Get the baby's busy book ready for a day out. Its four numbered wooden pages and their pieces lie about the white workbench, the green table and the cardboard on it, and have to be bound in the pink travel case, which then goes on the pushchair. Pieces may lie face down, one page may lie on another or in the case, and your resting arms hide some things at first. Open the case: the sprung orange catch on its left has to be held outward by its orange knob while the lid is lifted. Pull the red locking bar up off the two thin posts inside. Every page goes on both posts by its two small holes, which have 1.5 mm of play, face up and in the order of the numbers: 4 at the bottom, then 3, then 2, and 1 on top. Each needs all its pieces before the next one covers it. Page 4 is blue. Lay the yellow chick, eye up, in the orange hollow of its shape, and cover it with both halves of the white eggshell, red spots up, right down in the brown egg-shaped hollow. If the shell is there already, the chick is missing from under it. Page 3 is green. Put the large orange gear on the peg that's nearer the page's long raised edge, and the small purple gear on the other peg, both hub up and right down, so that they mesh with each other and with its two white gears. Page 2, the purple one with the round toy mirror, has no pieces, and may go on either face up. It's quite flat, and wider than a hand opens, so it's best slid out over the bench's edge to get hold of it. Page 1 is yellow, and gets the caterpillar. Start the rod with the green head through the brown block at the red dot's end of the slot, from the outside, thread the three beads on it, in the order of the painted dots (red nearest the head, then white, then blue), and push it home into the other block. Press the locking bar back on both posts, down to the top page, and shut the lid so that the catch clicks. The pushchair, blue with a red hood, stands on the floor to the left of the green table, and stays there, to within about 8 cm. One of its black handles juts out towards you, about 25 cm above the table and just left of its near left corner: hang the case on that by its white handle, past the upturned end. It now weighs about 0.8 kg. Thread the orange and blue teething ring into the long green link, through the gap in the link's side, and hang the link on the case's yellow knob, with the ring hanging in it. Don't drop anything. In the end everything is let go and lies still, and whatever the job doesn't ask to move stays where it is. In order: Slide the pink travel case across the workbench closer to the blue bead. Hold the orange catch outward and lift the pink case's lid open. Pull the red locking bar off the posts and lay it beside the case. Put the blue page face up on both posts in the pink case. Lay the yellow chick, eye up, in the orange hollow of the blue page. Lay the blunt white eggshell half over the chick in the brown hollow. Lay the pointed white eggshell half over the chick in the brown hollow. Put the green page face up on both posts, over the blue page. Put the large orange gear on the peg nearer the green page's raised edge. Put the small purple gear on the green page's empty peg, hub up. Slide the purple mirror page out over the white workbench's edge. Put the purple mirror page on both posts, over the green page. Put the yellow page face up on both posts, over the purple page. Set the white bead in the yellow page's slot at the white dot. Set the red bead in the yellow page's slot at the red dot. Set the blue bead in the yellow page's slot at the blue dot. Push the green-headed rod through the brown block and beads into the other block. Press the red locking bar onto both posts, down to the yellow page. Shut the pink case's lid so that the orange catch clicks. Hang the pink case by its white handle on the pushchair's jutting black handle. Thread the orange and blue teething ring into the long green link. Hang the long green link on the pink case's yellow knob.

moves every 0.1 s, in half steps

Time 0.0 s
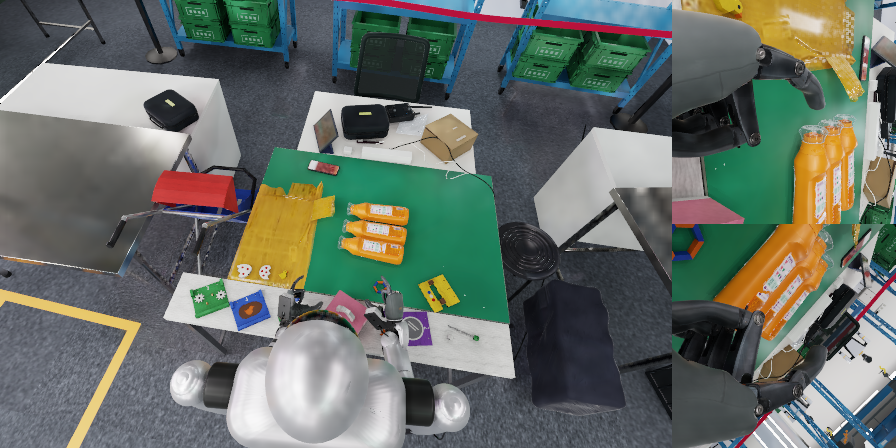C557 R541789368442514581540419542105e562784267 L481798371580489559559529425106e434783279

R500492494493490490500 L470488496499506514500
R497482486486480479500 L439474492496514526500
R486494479480470467500 L413482484495522544500
R472510476475464462500 L402494477494530557500
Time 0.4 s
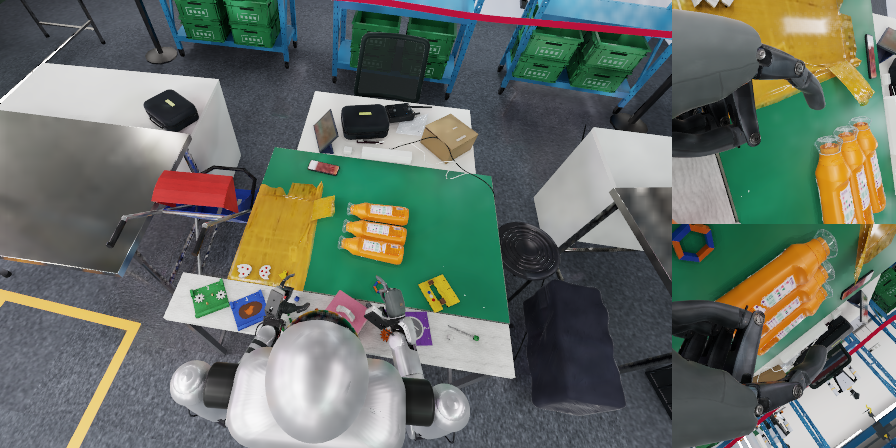C557 R539788366435530570522419555105e568784264 L471794370586505551546536419106e421785275

R468514474475462458500 L396498475494532561500
R468510476475460458500 L394498480494530561500
R468508478477460458500 L394496482494530561500
R468508480477460458500 L394496482495530563500e357432524
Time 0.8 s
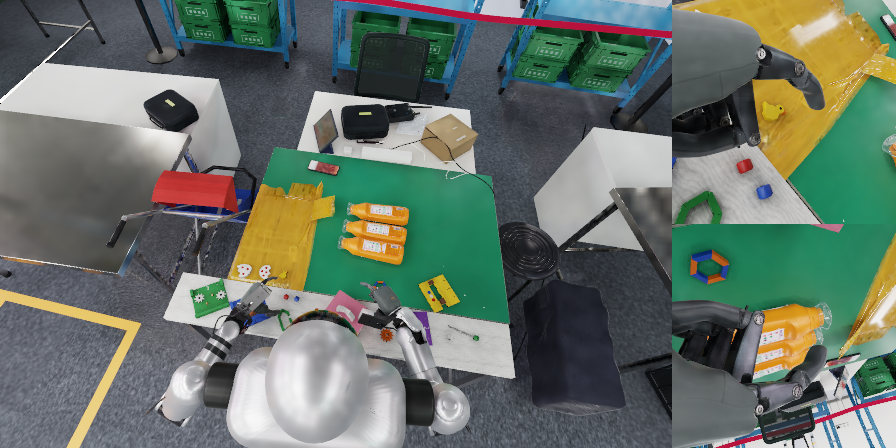C557 R530791359433565536475435572105e582782269 L448794365582550526503542410106e388776277

R468508480477460460495 L394494482495530563500e368418528
R469506482477462460495 L394494482494532561500
R467506484477462460500 L395492484494530561500
R465504485477460460500 L395492486495530563500
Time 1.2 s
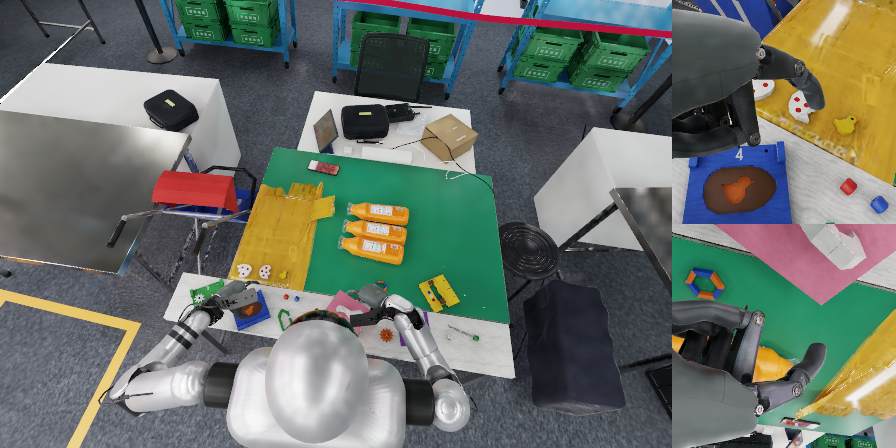C557 R523795354451587502438463569101e587779283 L427793360557582506465530411106e366760282

R465504487477462460500 L437492493497518536500
R463502487477462462500 L480494501501504510500
R476496496488478479500
R490492507500494496500
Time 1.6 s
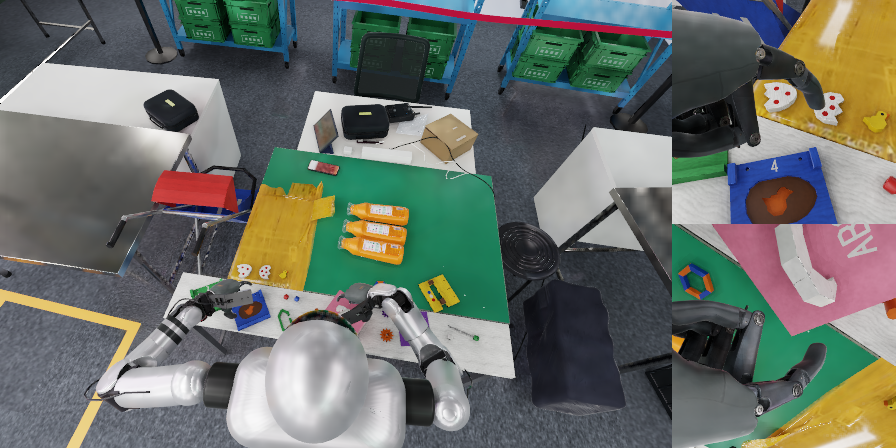C557 R517796351471594483419486558101e584775298 L422793360548588503459526413106e361753284

Re507494508
hold
hold
hold
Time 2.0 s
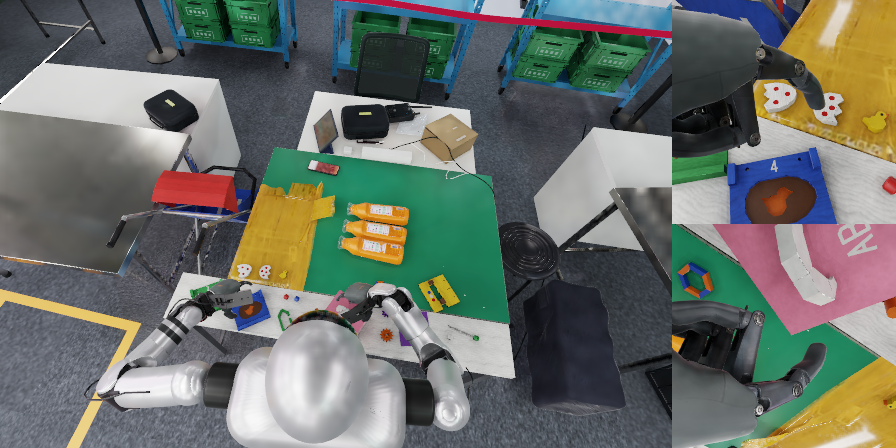C557 R517796352471594483419486557101e585774298 L422792360548588503459526413106e361753284

hold
hold
R496510502500500500494
R492522505500500500494
R490526505
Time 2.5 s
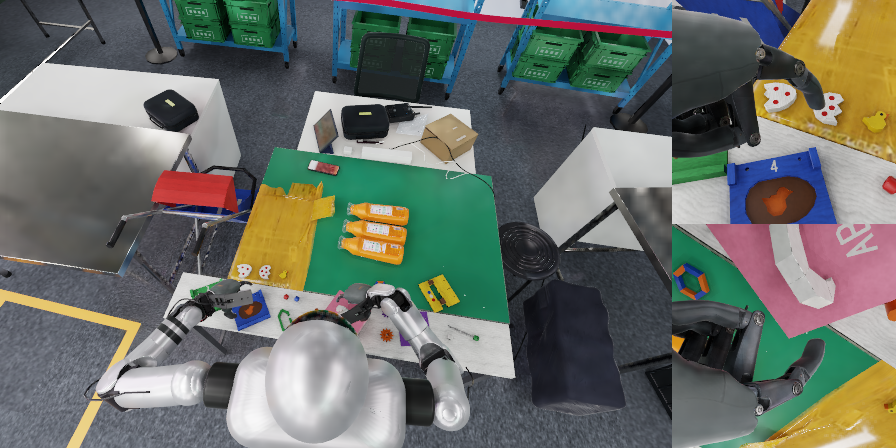C557 R516799352471594483419486558095e585774298 L422792360548588503458526413106e361753284

R490524505
R494514502
R496512502
R494516502
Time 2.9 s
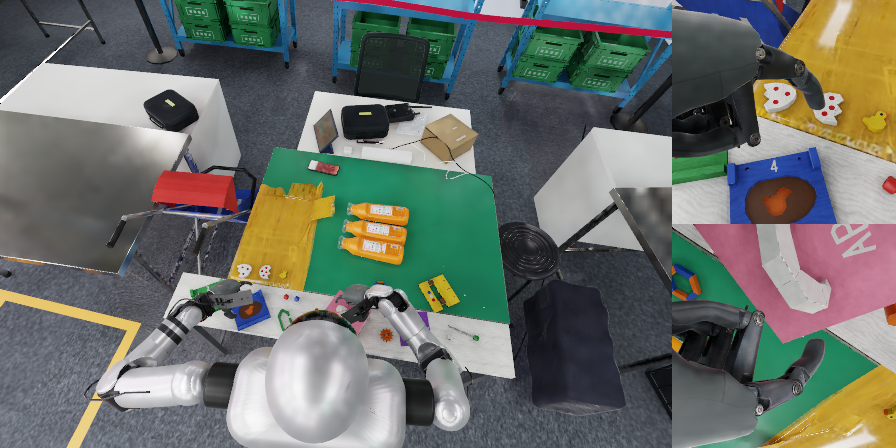C557 R515802353471594483419486558095e584774298 L422792360548588503458526413106e361753284

R492518503
R492516503
R494514502
R496510502
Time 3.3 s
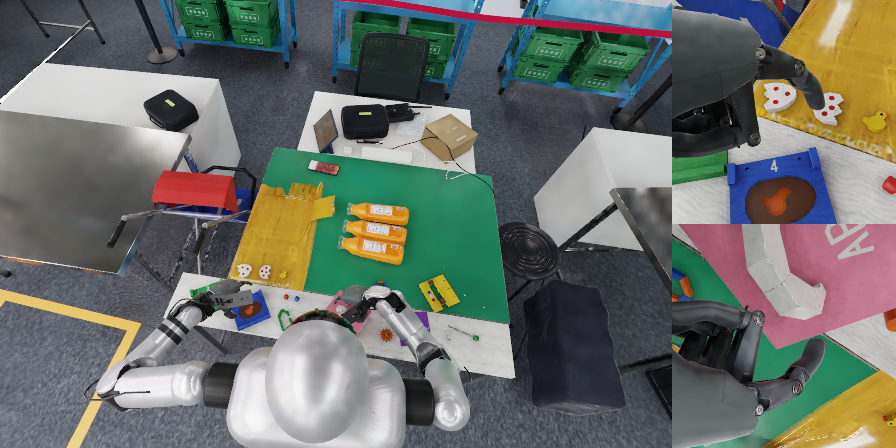C557 R514806353471594482419486558094e583774299 L422792360548588503458526413106e361753284

R498510502
R498510502
R498510500
R498508500
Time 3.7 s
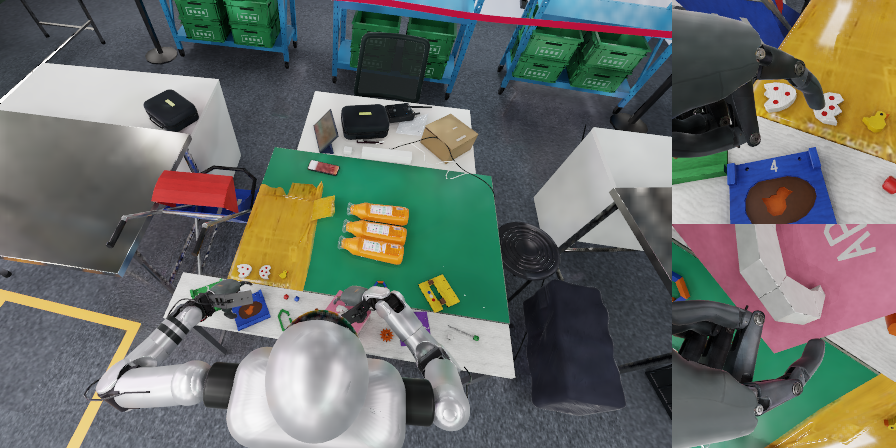C557 R514808353471594483419486558094e583774299 L422792360548588503458526413106e361753284

R498506500
R498506500500500500486
R498506498500500500486
R498502498500500500488
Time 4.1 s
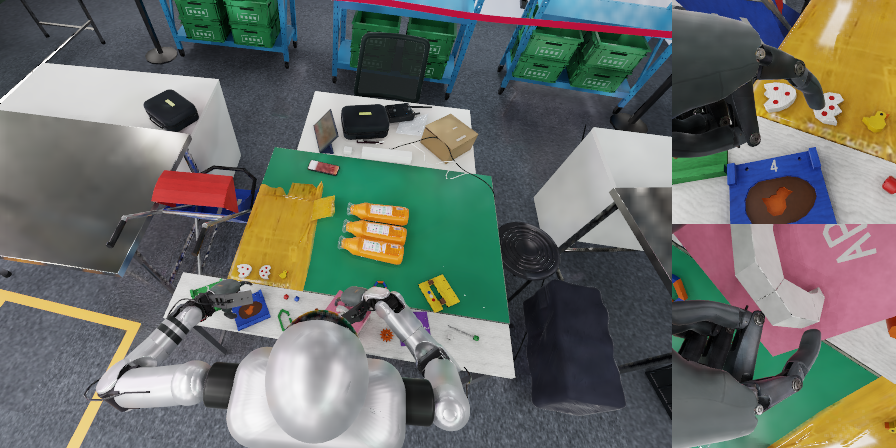C557 R514809353472594483420486558078e583775298 L422792360548588503458526413106e361753284

R498500500500500500493
R498500500500500500460
R498500500500500500460
R500500500500500500460
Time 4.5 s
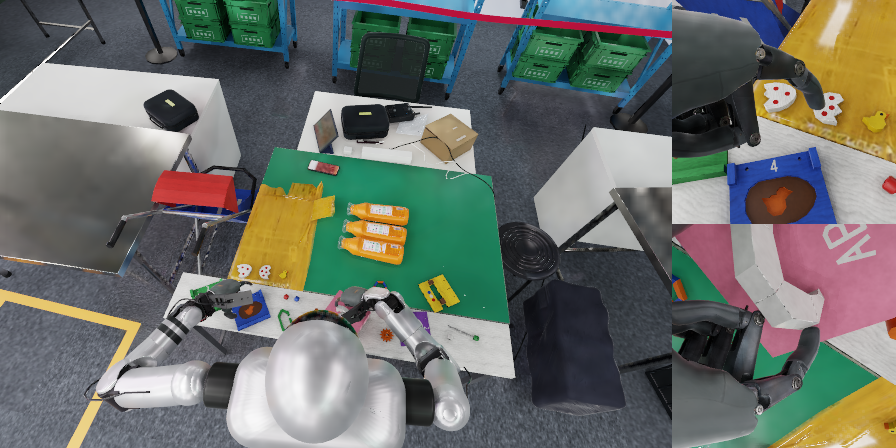C557 R514809353472594483420486558075e583775298 L422792360548588503458526413106e361753284

R500500500500500500460
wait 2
R500486500
R500472500
R498476502
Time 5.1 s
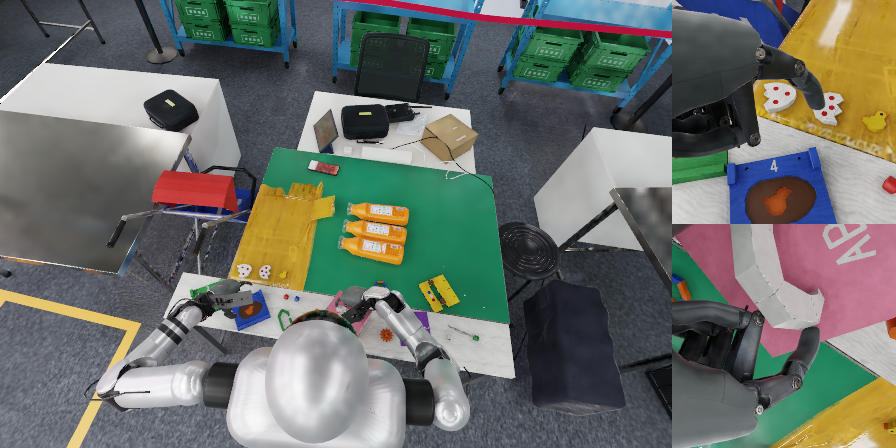C557 R514807353472594482419488558075e583775299 L422792360548588503458526413106e361753284

R498486504
R498494502
R498494502
R498494502
R498494502
R498494502
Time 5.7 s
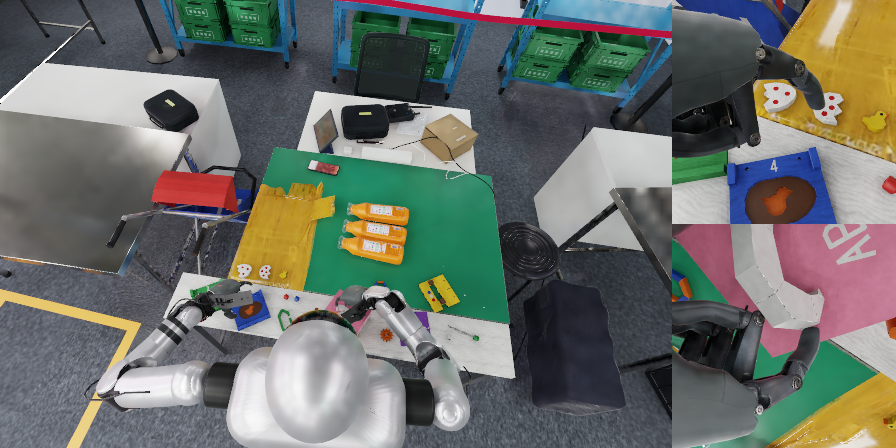C557 R514806353472594482419487558075e583774299 L422792360548588503458526413106e361753284

R500496502
hold
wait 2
R484500529500494500490
R466500559500490500490
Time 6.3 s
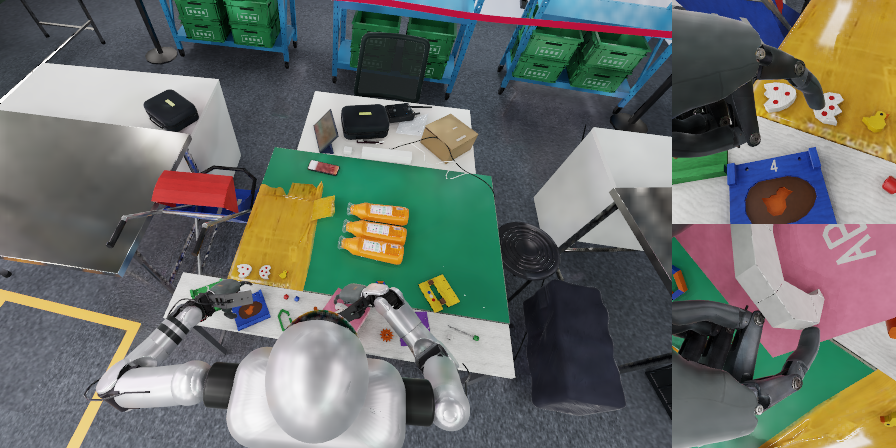C557 R513806355472594481419487556075e582773301 L422792360548588503458526413106e361753284

R457494573502490500490
R455492571502490500460
R462504561500490500460
R466512555500492498460
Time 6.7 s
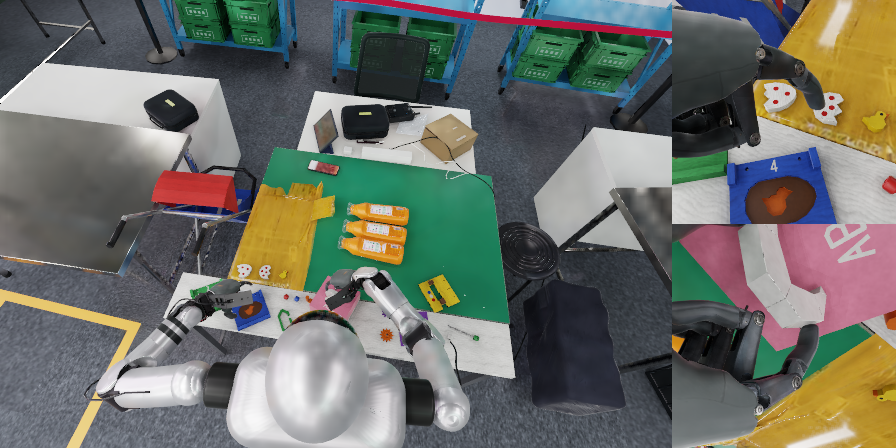C557 R504805369471594480415485550066e571765315 L422792360548588503458526413106e361753284

R482516529500496498460
R500500500500500500460
R500500500500500500460
R506514502498498502460
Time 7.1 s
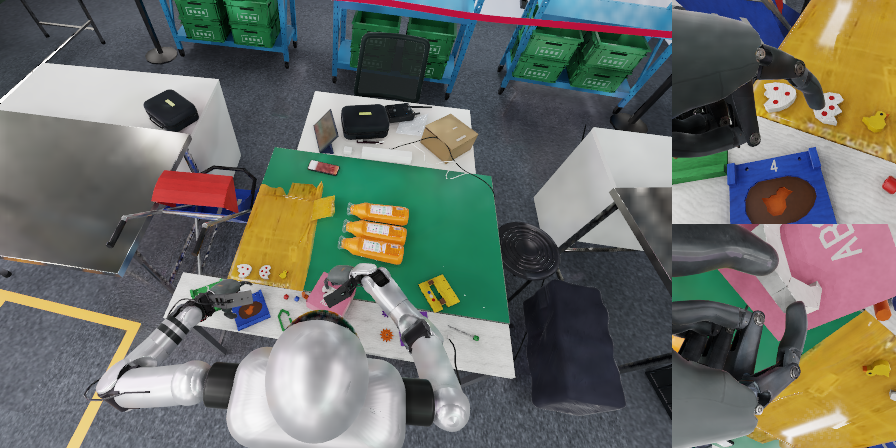C557 R502801371468593482415480548012e570763317 L422792360548588503458526413106e361753284

R513524507496502496482
R512518499496502494500
R510516497496500494500
R504508498
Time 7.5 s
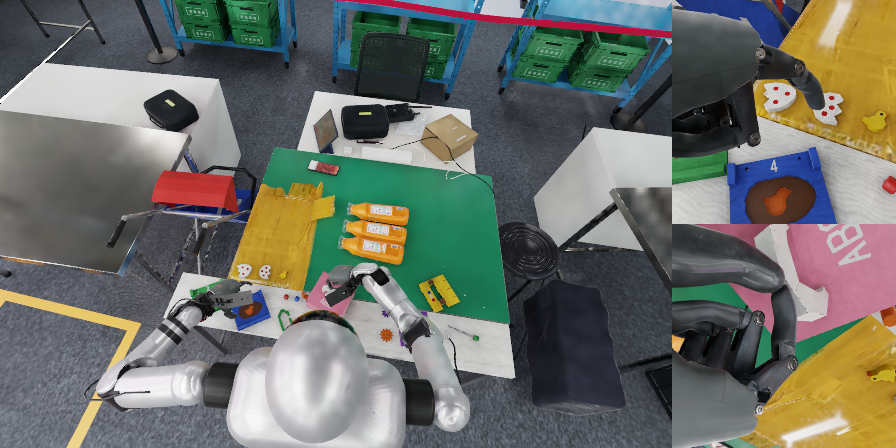C557 R503802372469593480414481548000e570763317 L422792360548588503458526413106e361754284

R504508498
R504508498
R504508498
R495494484511500491514 L539520513496496500484
R488482473521500482510 L580540526490492499484
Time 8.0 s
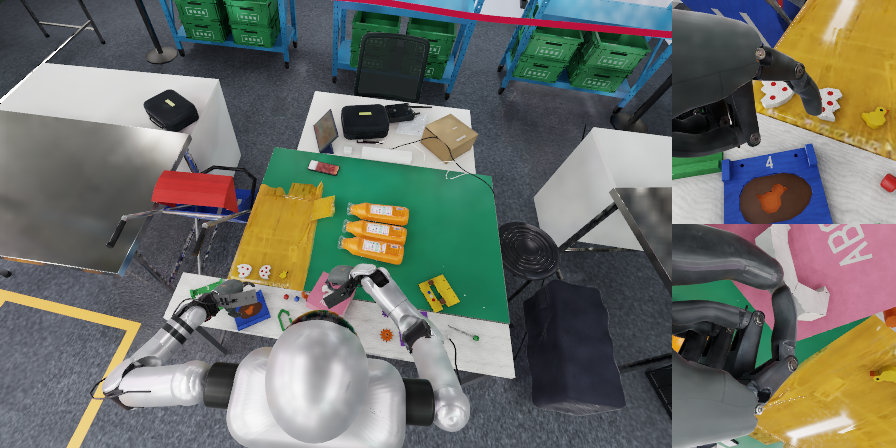C557 R503802371472594484414482548002e571764317 L424795361547588503459524412097e363756285

R475500454536498473523 L603542535490490495480
R466526442550498466519 L603540539492490497486
R459554429552496464517 L603542537492490497481
R461570431552496464510 L603542535490490497486
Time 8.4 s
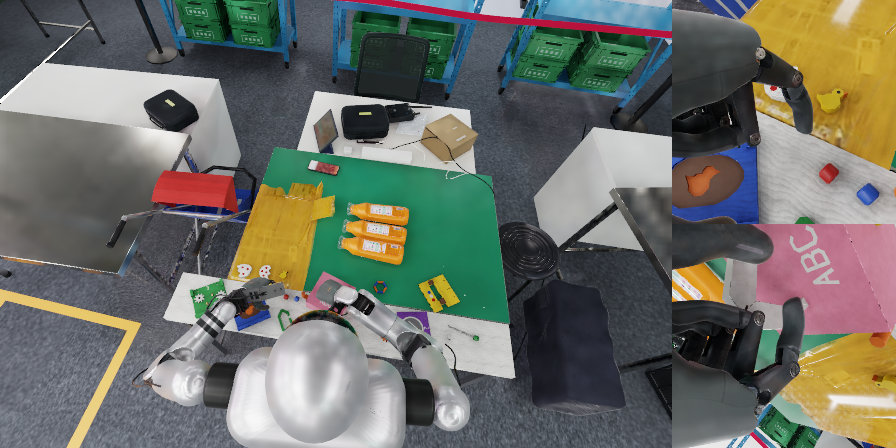C557 R497805361495598517410488542027e571771309 L445805367548588500467518407066e380771294

R457584429550496464505 L603542535490490497481
R457594429550496464500 L603542535492490497486
R473558454527498480500 L603542535490490497481
R488518479504498496500e492496507 L603542533490490497486
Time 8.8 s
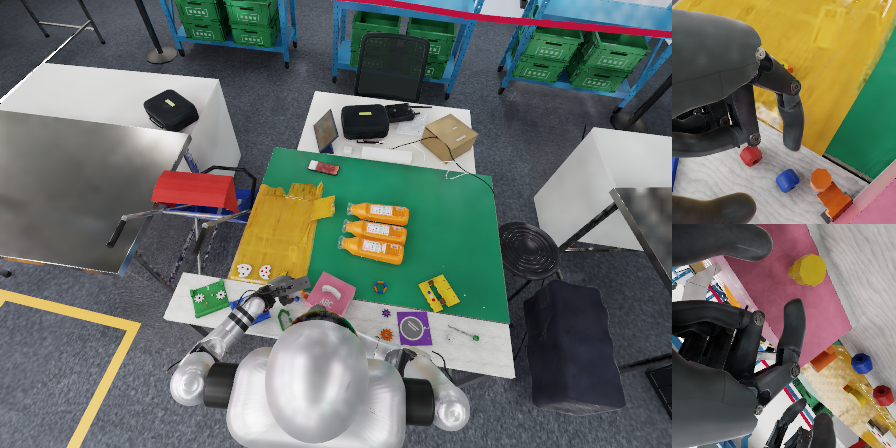C557 R489821349515587547407496538030e563776300 L468816375550587496475510404033e401779302

Re503490520 L562522522494494498500e569510517
R504500506 L521504507e528504502
L496500504
L496502500
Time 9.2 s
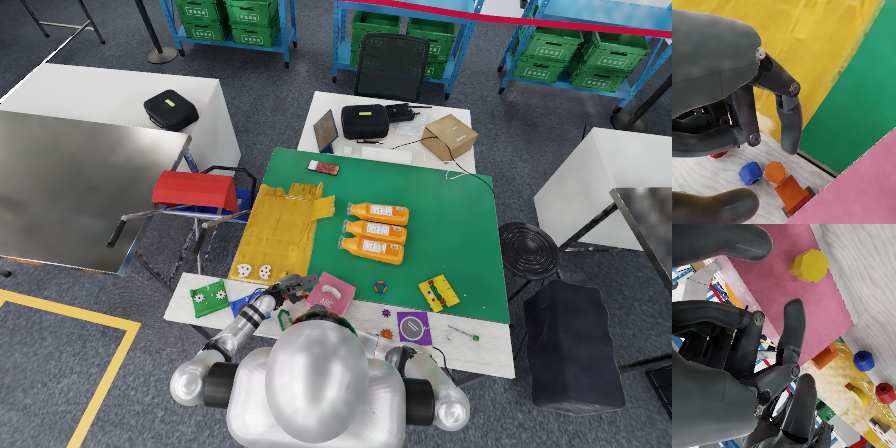C557 R489821349515587548407496538030e564775302 L473817376550586496477509403030e409780304

hold
hold
hold
hold
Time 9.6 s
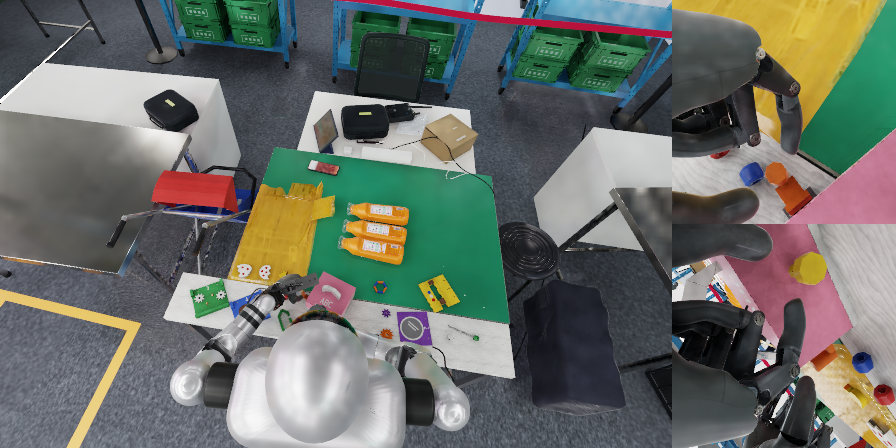C557 R489821349516587547407496538030e564775302 L473817376550586496477509403030e409780304

hold
R500504502 L500508500
R500510504 L500514502
R498512504 L502514502
R496510502 L504510500
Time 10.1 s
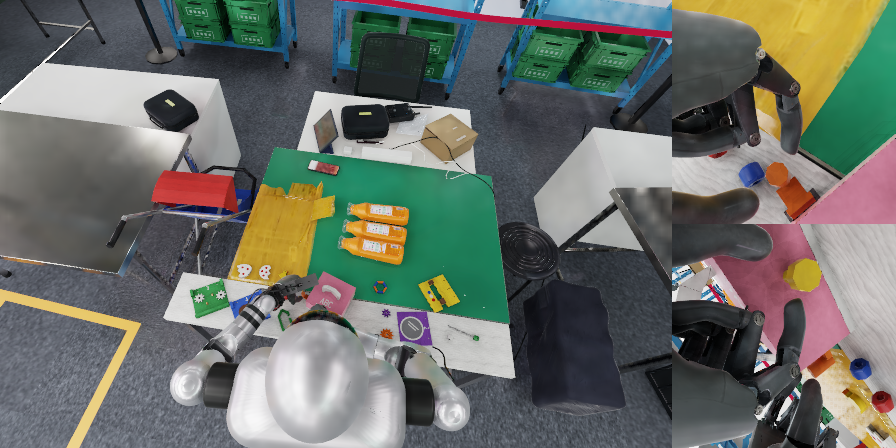C557 R490823350516587547408496538030e564775302 L472820377550586495477508403030e409780304

R496508500500502500500 L504508500
R496508500 L504508500e514504493
R496508500 L504508500e515506491
R496506502 L504508500
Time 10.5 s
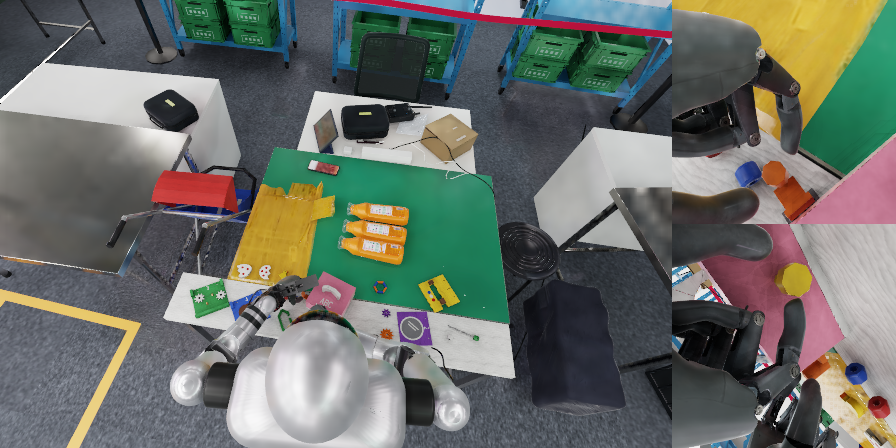C557 R490825350517587547408496539030e563775301 L472822377550587496477508403030e411780303

R498506502500500502492 L502510500500500500490
R498506500500500502492 L502508500502500500490
R498508500 L504508500
R498508500 L504510498
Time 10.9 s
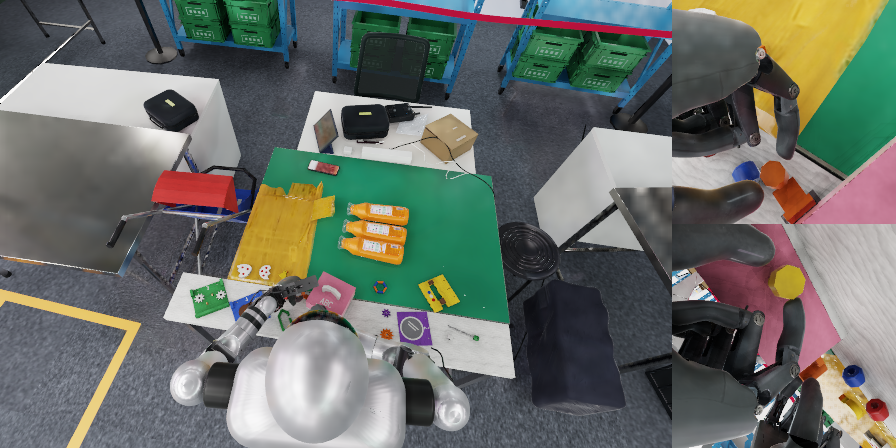C557 R490827351516587547408496539025e562775301 L472824377550587496477509403021e412781303

R498508500 L504510498
R498508500 L504508500
R498508500 L506508500e516504495
R498504498500498500489 L506502500500502500489e514504495
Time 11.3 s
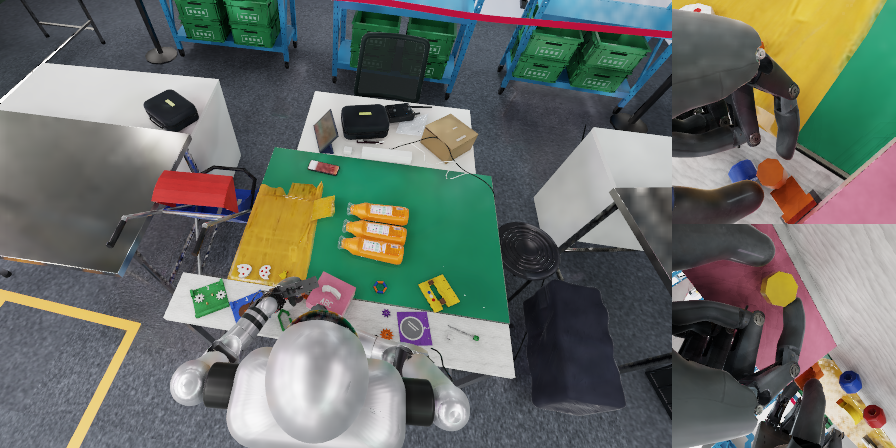C557 R490828352516587547408496539022e562775301 L472826377549587496477509403017e413781303

R496500498500498500489 L504500498500500498489
R498500498
hold
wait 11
L498502504493500486500
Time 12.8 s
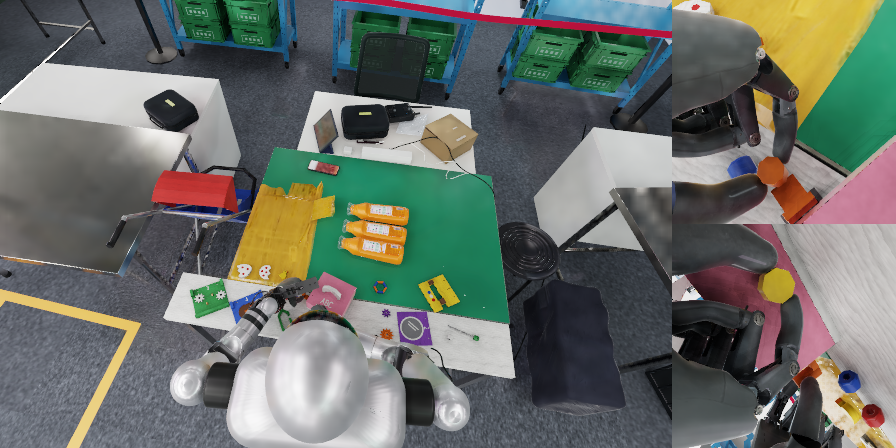C557 R490828352516587548408496539018e562775301 L472826377552586495477508403013e413781303

L494506506486500475500
L490508507484500471500
L490508507484500471500
L492506507486500475500
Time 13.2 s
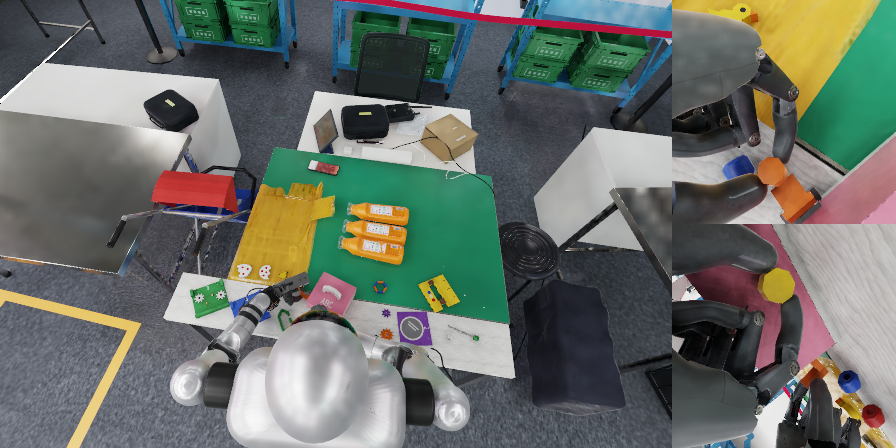C557 R490828352516586548408496539018e562775301 L471828377566574487478503402013e413780305

L492506505488500479500
R498494498 L496502504493500488500
R500488500498500502500
R500474504496500504500 L498498504
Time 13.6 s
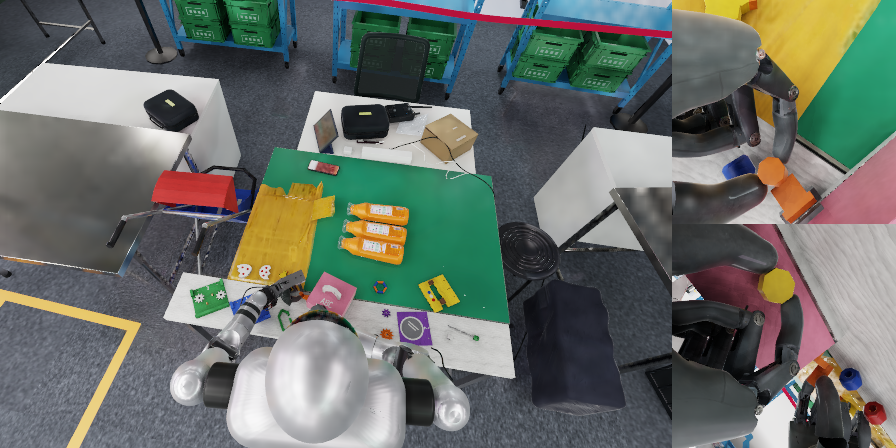C557 R490827351516587546408496539018e562775302 L470829377573567483478499402013e413780306

R503466508494500504500 L498498504
R505456512492500505500 L498498504
R507450516492502505500 L498498504
R512440525492502507507 L498498504
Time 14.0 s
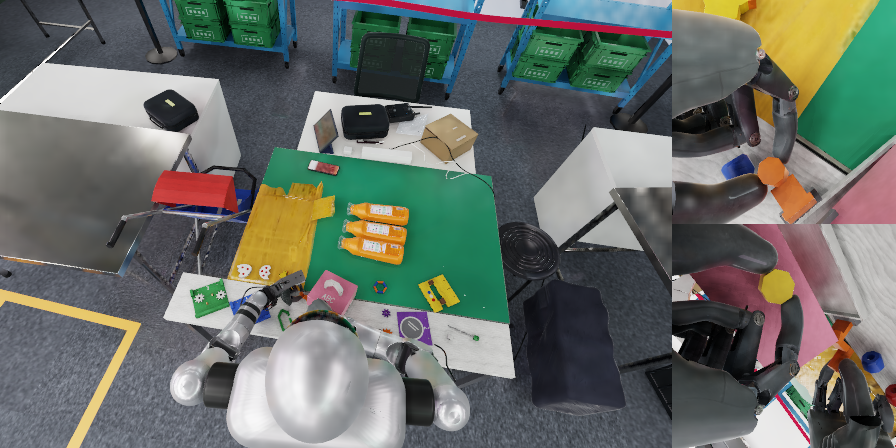C557 R490818353513591540408496539019e565773305 L471829377573567483478499402013e413780306

R516434531490500507500 L498500504
R523430542490502507500 L498500504
R526430548491502509500 L496500502
R530434558490502507500 L496502500
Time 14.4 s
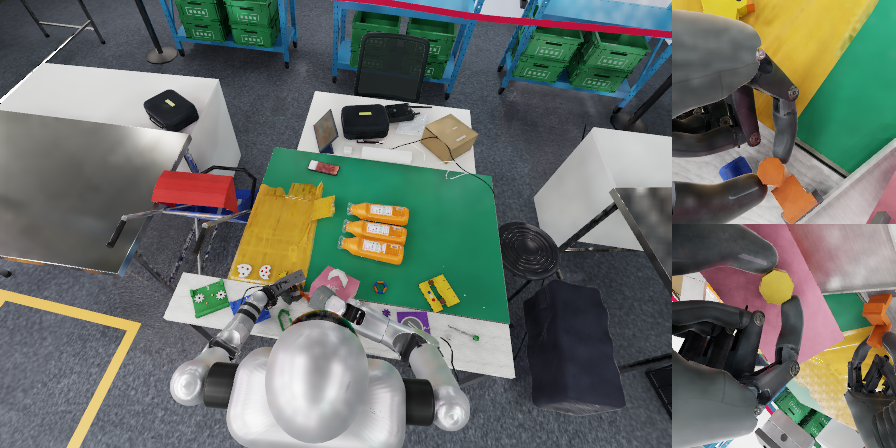C557 R494805360507595531408494539019e569769311 L471828378573566484478500402013e413779307

R535438564490502507500 L496502500
R539446569490504507500
R541454571490504505500
R541464571492504505500
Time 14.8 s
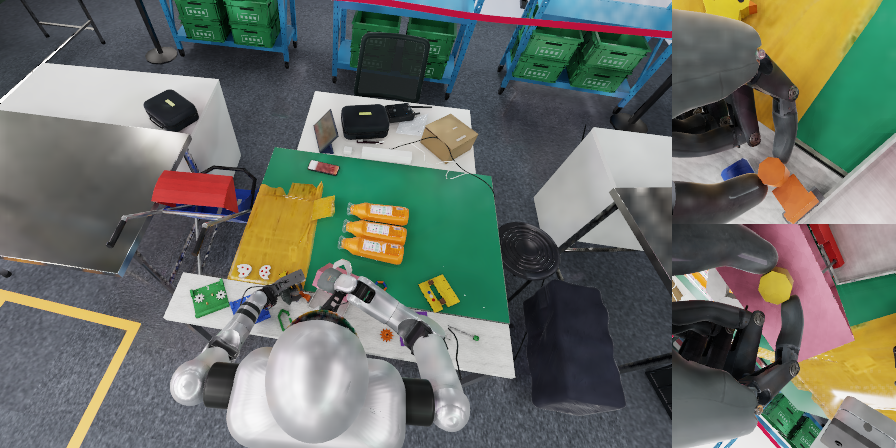C557 R500795371502598521408493539019e572762318 L470829378573567484478500402013e413779307

R541468571494506504500
R541474569492506505500 L504498498502502506500
R541478569492504505500 L506496498507502510500
R541484569492504505500 L506494496509500513500
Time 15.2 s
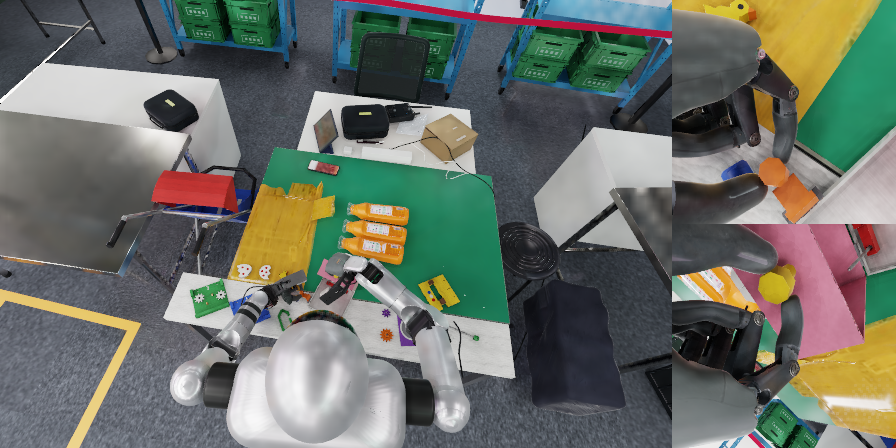C557 R505792381497599515408492539018e573755324 L470828378570570485478501402013e413780306

R539490567492504503500 L506494494509500515500
R539498561494504502500 L506494496509500515500
R536504556494506500500 L506496496509500517500
R533508546492506501500 L506496496509500517500
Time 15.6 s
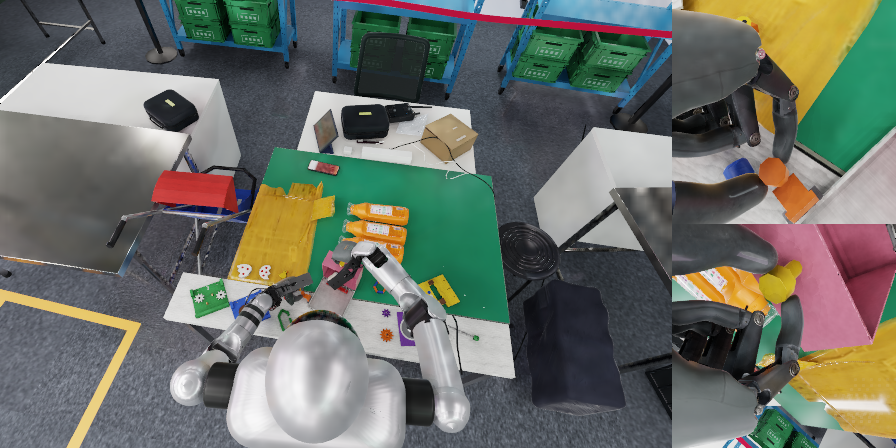C557 R511790394493599509409490540018e569747329 L472827378560580490478505403013e413780304

R531510540494504500500 L506496496509500515500
R526512532494504498500 L506496496509500515500
R524512524496504496500 L506498496507500514500
R519510513498504496500 L504500496503500508500
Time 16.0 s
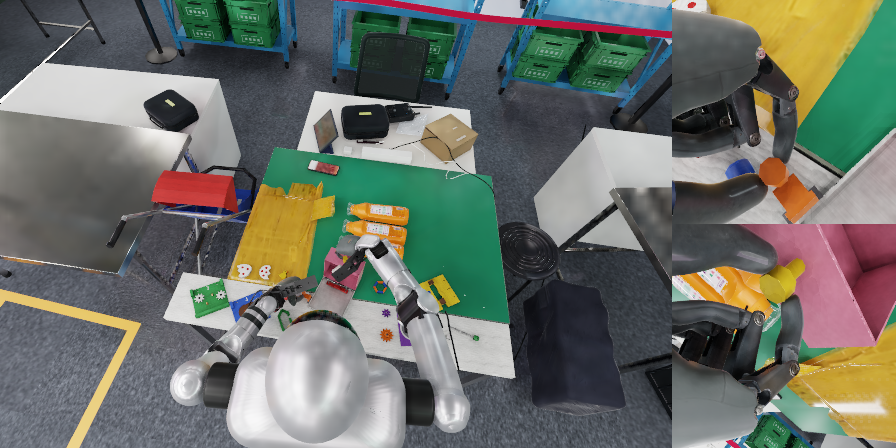C557 R514791399491599506409489540018e563741332 L473826377552585495477508403013e413781303

R514508505
R512508503
R512508503
R514508503
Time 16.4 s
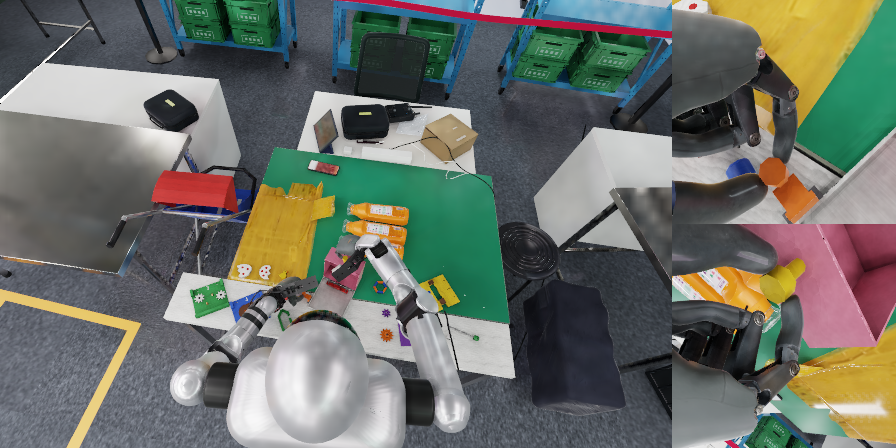C557 R514791399491599506409490541018e562741332 L473826377551586495477508403013e413781303

R514508503
R514508503
R514508503
R514508503498504496517 L500500498500500500516
R514508503498504496517 L500500498500500500516
R510506503500502498508 L500500500500500498508
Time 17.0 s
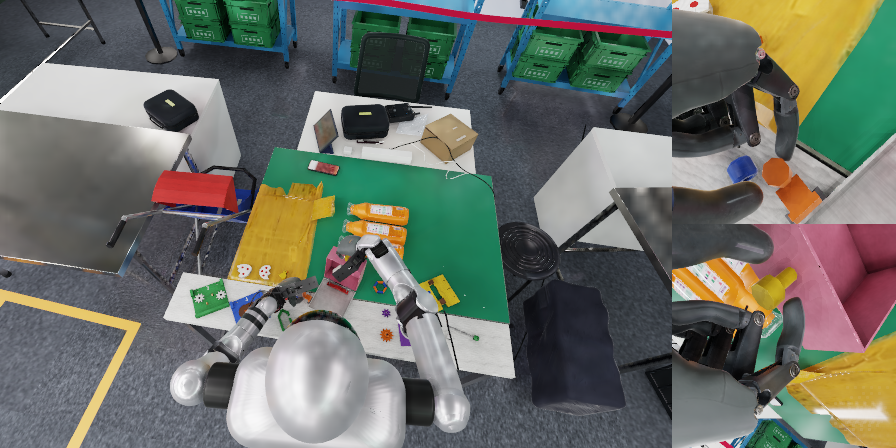C557 R515792399492600505409491541027e562741332 L473826377551586495477508403021e413781303

R504500504
R504500502
R504500502
hold
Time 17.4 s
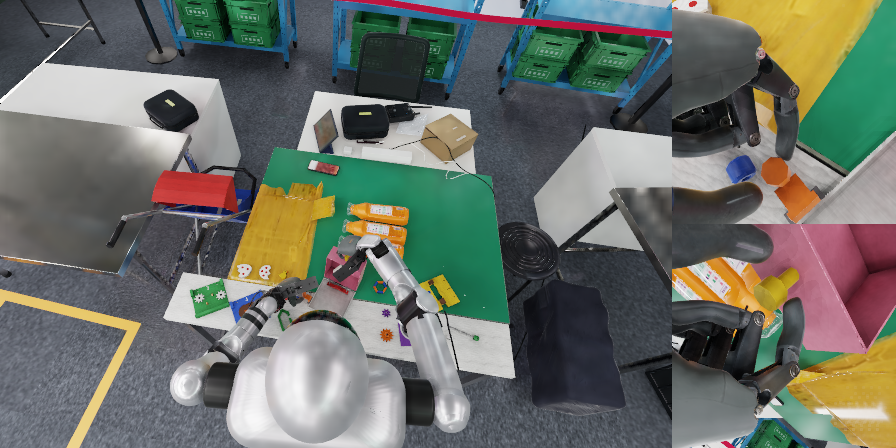C557 R516792400493600505410491542028e563741332 L473826377552586495477508403022e413781303

hold
R500482502 L494480504
R500464502 L490460507
R500454502 L490450507
